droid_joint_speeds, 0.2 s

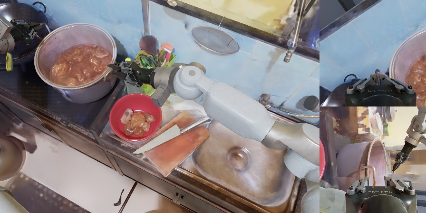R joints -7 83 -47 71 -28 12 -18, 568 295 249, 29 90 -34, 17 30 94, 35. L joints 2 -26 41 -43 -39 0 36, 732 603 250, 83 -15 -54, -44 -76 -47, 8. Camera 81 74 1007, 44 5 -90, 12 -99 0

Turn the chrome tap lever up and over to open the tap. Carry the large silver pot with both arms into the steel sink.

[0.06, 0.03, -0.10, -0.05, 0.07, -0.02, 0.07, 0.65, 0.00, 0.00, 0.00, 0.00, 0.00, 0.00, 0.00, 1.00]
